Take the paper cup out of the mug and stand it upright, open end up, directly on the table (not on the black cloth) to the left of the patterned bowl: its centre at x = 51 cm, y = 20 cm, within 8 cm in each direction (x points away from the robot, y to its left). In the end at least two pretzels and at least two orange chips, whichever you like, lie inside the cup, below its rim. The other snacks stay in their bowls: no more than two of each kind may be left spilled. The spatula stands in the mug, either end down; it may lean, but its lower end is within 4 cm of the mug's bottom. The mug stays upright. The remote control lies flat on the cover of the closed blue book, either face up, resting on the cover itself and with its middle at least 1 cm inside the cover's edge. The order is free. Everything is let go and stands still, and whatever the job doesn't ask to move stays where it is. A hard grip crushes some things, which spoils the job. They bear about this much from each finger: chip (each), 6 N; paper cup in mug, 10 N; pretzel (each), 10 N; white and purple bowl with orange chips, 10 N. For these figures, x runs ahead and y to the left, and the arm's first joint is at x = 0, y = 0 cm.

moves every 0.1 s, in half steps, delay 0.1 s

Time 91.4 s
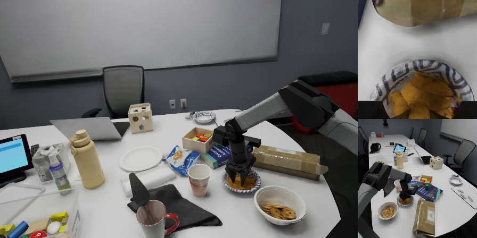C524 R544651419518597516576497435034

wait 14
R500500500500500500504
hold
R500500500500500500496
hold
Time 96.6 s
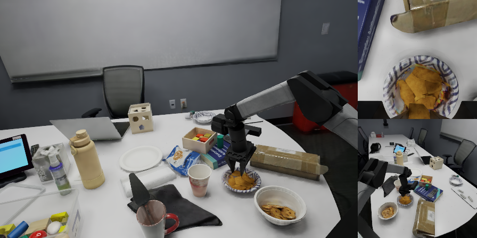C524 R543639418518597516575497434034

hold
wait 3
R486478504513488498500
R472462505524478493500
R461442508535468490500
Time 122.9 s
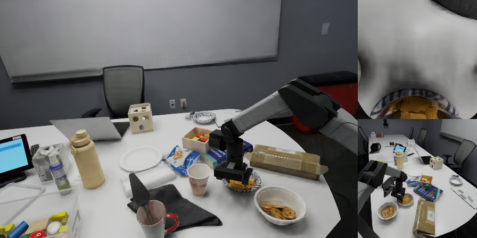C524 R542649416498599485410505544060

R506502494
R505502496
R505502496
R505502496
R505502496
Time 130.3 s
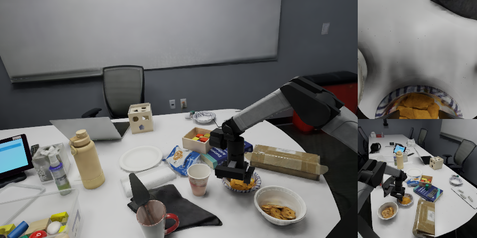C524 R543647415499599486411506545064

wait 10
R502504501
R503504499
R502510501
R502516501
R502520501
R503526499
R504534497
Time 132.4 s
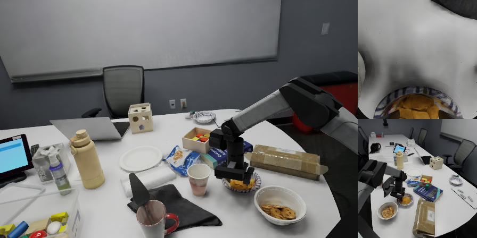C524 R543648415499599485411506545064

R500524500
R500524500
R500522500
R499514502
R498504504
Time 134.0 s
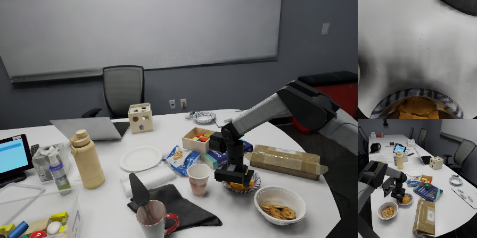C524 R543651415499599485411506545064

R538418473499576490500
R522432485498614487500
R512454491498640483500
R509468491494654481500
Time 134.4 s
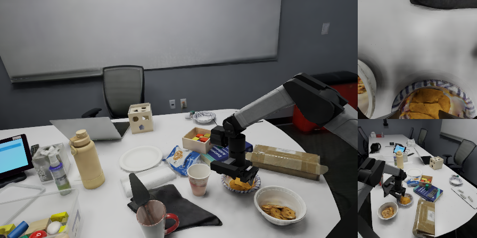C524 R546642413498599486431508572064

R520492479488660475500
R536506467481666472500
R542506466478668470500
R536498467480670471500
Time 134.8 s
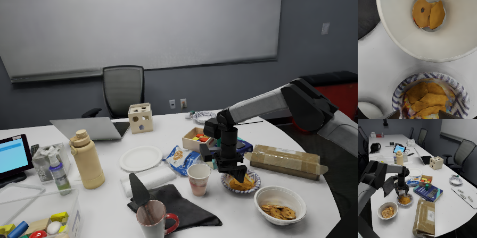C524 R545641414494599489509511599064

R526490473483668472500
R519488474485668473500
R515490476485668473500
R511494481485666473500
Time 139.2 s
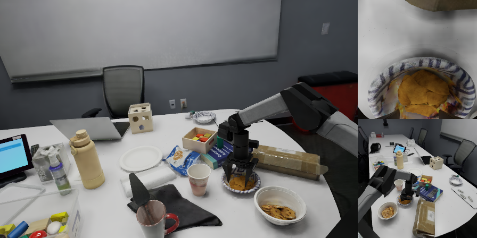C524 R542649415499600492585497447064

R504520493
R503516495
R504514497
R504514497
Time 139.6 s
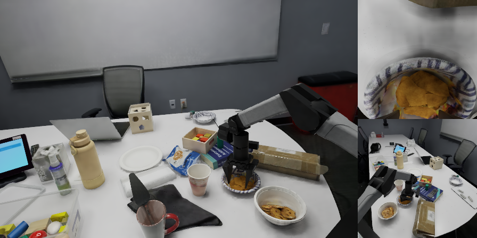C524 R542650415499600491585496447064

R504514497
R504514497
R504514497
R504512497
R502510496
R501506498
R501504498
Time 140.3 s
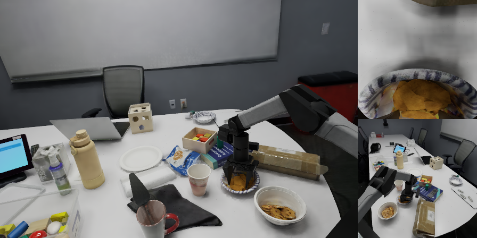C524 R543651414500600491585495447064

R501504498
R501504498
R501504498
R501504498
R501504498
R501504498
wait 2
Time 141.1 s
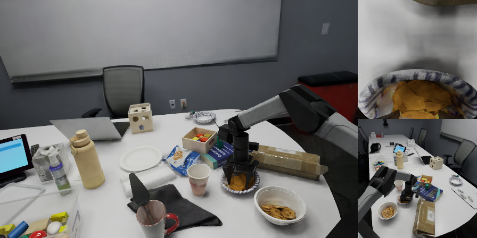C524 R542651414500600491585495447064

R500500500
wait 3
R500500500500500500495
R500500500500500500495
R500500500500500500495
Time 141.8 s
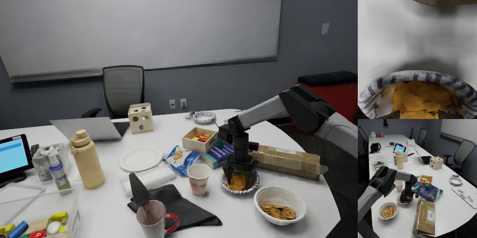C524 R543651414500600491585495447059

R498494499499500502496
R497492501
R497492501
R500500500500500500500
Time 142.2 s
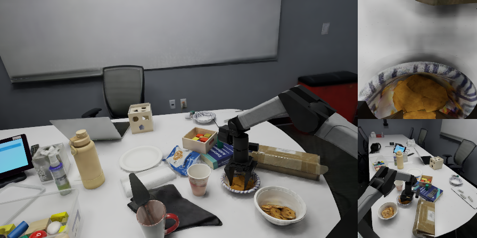C524 R543652414500600491585495447052

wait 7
R498494499
R499490497
R497476494
R496462491
R495434488
R495406488
R493406492
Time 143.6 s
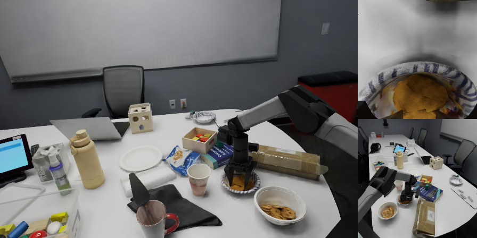C524 R543651413502599490585493448052

R493412501
R492424510506504506500
R493434512504504505500
R496440511504504505500
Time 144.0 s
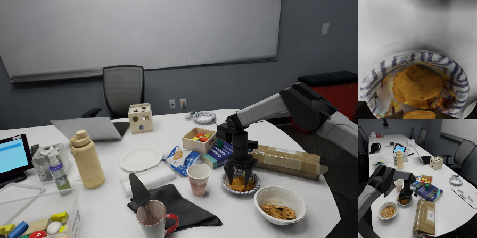C524 R542648411502599489586492449052

R495440513504504505500
R491444516508504507500
R490452518508504507500
R493470512504504505500
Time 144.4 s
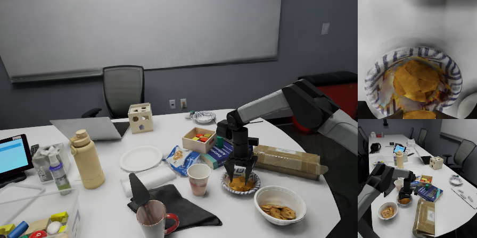C524 R542642412501599490586494449052

R498494504
R502512496
R502514496
R500514500
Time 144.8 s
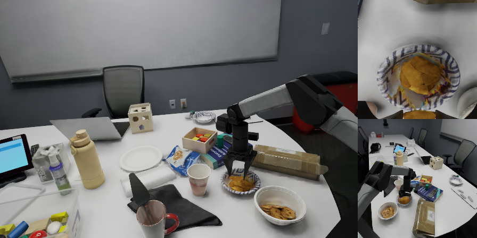C524 R541638413500600492585496448052

R500514500
R500514500
R501514498
R504516497
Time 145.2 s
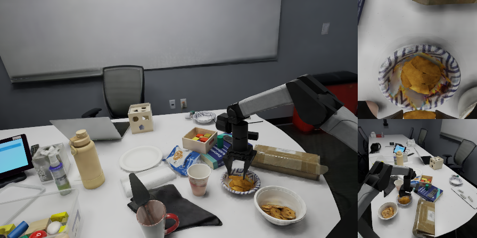C524 R541638413500600492585496448052

R505516496
R503512495
R502506496
hold
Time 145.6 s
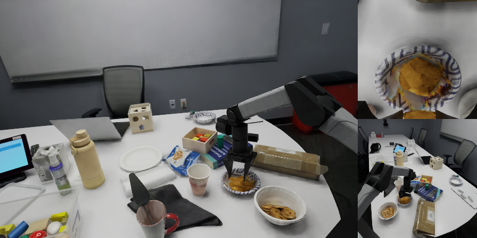C524 R541640413501600491585495448052

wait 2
R487482502513488501500
R475464504525478500500
R465446506536470501500
R452424508544462503500
R446404516551458507500
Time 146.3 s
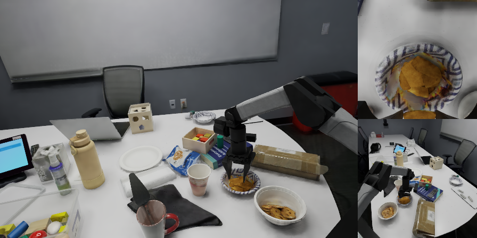C524 R540640411504600496588494453052

R442394530554458509500
R444398535554460509500
R445408534553460507500
R442422527553460504500
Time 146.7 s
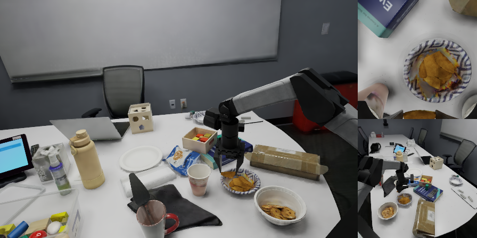C524 R532630412501598517596504471052

R435426523553460504500
R419432524552460506500
R408436527552460506500
R427440528542470507500
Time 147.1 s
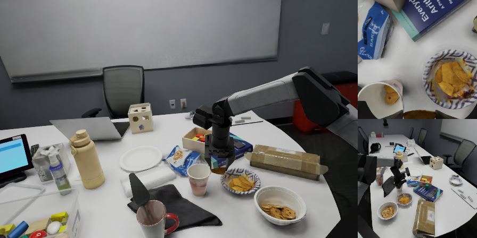C524 R523626412497593536599507490052

R420448534541472509500
R427470533536476506500
R434482530532478504500
R447506521524482502500
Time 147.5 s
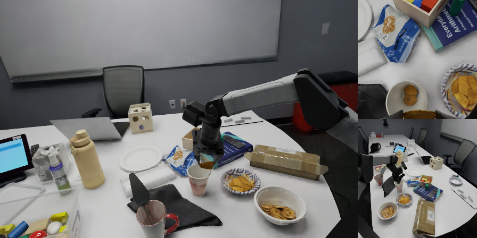C524 R511620416488585551599511506052

R464522512518486501500
R474528511514490499500
R480522512513492501500
R485520510509492500500
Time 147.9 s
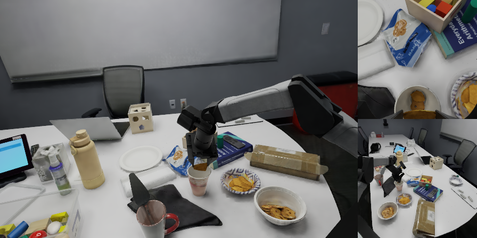C524 R507624416486582555599510510052

R488520505507494499500
R492526502505494498500
R496532500504494497500
R498534499504494497500
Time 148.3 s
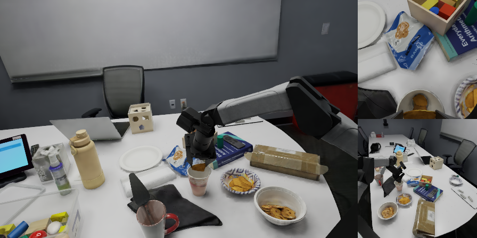C524 R506625418485581556599511510052

R499530497504494497500
R499526497504494497500
R499518497504494497500
R496514498504494497500
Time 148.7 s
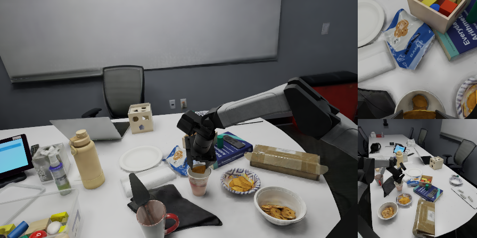C524 R506627418484581557599512511052

R499514497503494495500
R499514497503494495507
R500512496502496496507
R499508497501496498505
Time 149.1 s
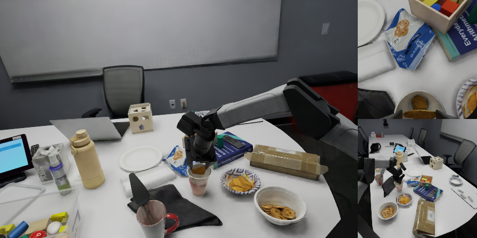C524 R506628418484581557599511512057

R499504497
hold
hold
hold
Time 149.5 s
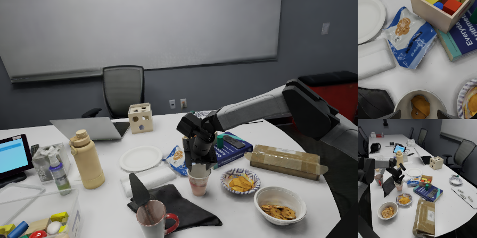C524 R506629417484581557599510514060

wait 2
R503478499
R503456499
R526442487499494497500
R547430473496486495500
R547426473497484496500
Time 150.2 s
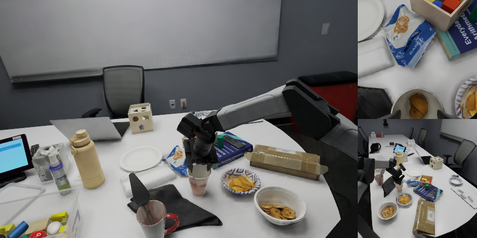C524 R509630416486582556599507515060

R543418476496476503500
R540422477496466507500
R535432478496468507500
R538442480494464506500
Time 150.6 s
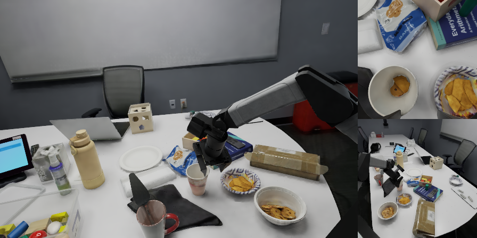C524 R520628408488585550597499526060

R539446483493460508500
R534448484493464508500
R537448482493462508500
R538448480493460508500
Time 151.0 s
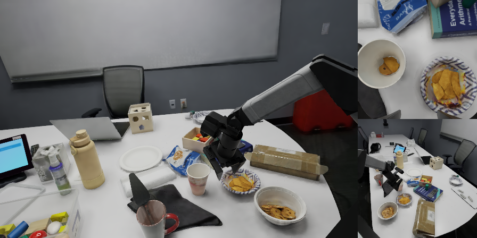C524 R530628404485589543591495541060

R537450479493464508500
R542456477493464508500
R545462477493462508500
R549466472493464505500
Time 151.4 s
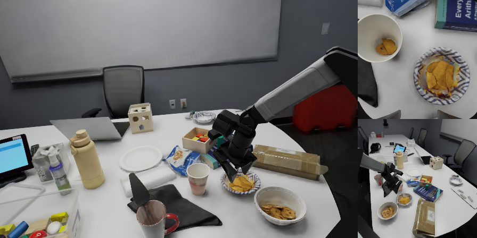C524 R540627399482592535583495556060

R551470473493464505500
R550472475493464508500
R555476471493462508500
R531472485497472510500
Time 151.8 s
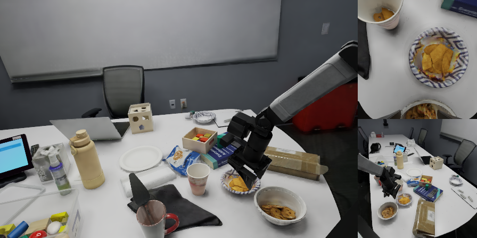C524 R553629392482595526572495569060

R528472486497472510500
R528476486497470510500
R541478479496470507500
R537478482496474507500
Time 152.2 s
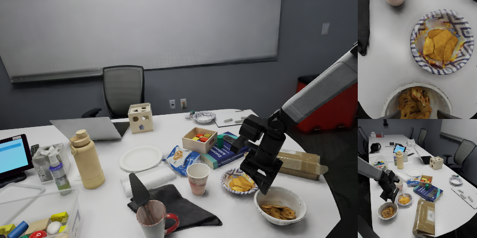C524 R561630388482596519562496579060

R519486490499480511500
R505492498499486513500
R496494503501490514500
R493494505501492514500
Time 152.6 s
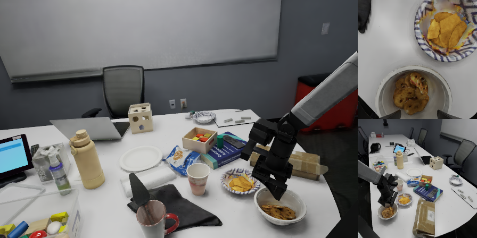C524 R569633384483597514553497584060

R489492508502494513500
R489492508502496513500
R492494507500498512500
R495496504500498512500
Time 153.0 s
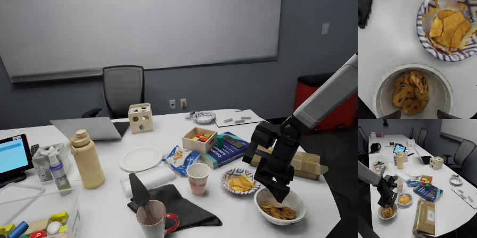C524 R569635384481597514551497586060

R495498504499498511500
R491494504499498511500
R487488507499498511500
R487488507499500511500
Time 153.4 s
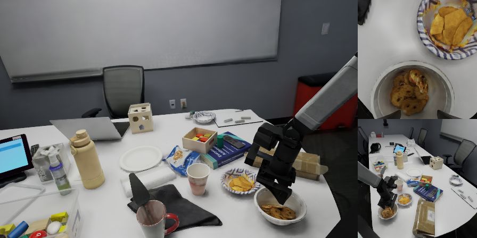C524 R570636383481597514550497587060

R488488505499500511500
R488488505500500509500
R489488503498500508500
R491488504498500508500
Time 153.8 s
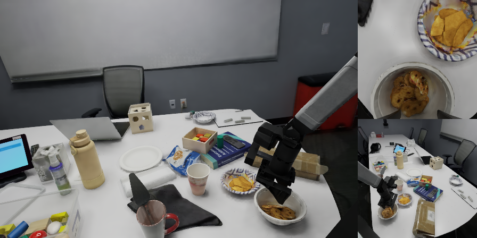C524 R570636383480597514550498587060

R491488504499500506500
R493488505
R491488504
R493488505
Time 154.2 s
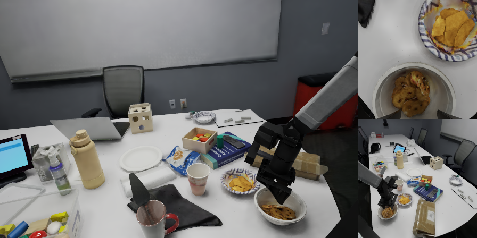C524 R570636383478597512550501587060

R494490506
R495494504
R496496503
R498498504
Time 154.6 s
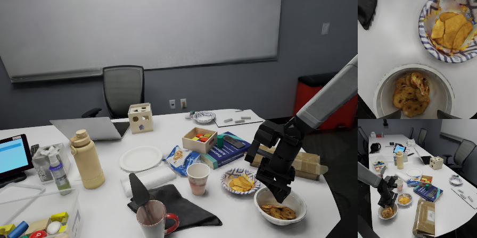C524 R569635384477596513550500587060

R499498502
R499498502
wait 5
R500502496500486504507
R498504492501470510507
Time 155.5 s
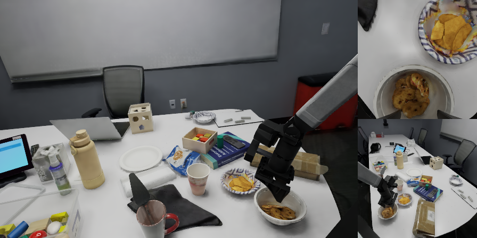C524 R569635384476596513549500587061

R495506488501458514505
R495510484500452516500
R499516481500448516500
R496516482501448519500
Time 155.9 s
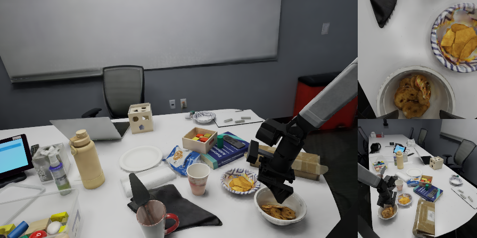C524 R568634383469595509532502595068

R496516482501446519500
R493514484502446522500
R493514484502444522500
R494514483502444522500
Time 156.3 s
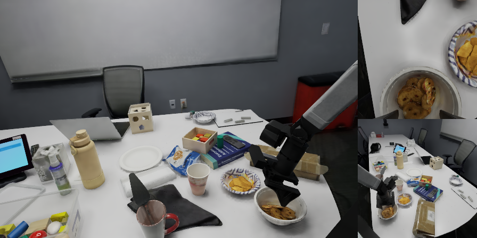C524 R567635382461592499507504600068

R494516481502444522500
R495520477502444522500
R496528475501446519500
R499534472499448518500
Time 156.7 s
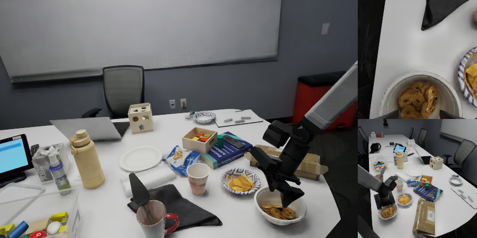C524 R565635381453588489481502598068

R503536474498460512500
R509542475494472506500
R512544474494482503500
R513546477495486502500
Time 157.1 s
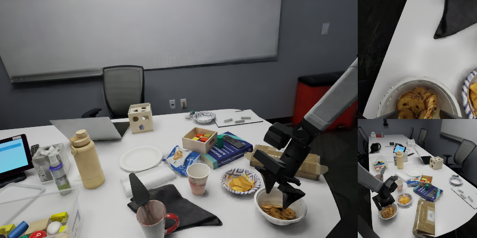C524 R564637380450585482463498593068

R513546477495488502500
R513546480495490502500
R515542481494494499500
R515536481494496499500
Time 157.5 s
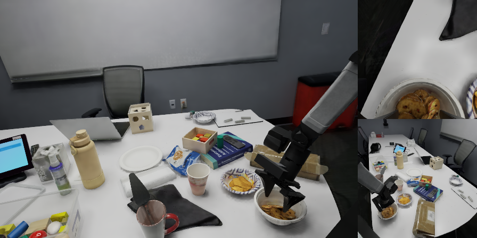C524 R563639379449584479457497590068

R515530481494498499500
R515530481494500499500
R517530482493500496500
R518530480493500496500
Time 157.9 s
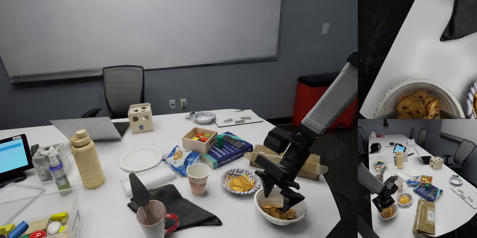C524 R563640379449583479456496590068

R516524484493500496500
R510514490
R501504498
hold
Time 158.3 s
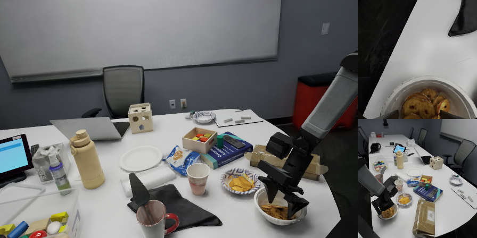C524 R565643377451583476456500590068

hold
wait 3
R501506498
R502512496
R502514496
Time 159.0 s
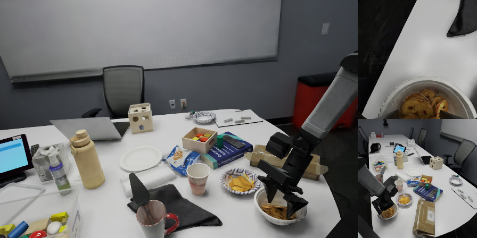C524 R565644377450583476456499590068

R501516498
R498516499
R496514503
R497512501
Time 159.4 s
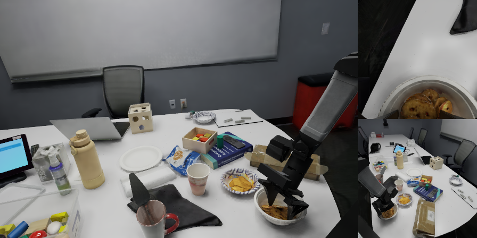C524 R566646376451583475456500590068

R497510501
R498510499
R500510500
R501510498
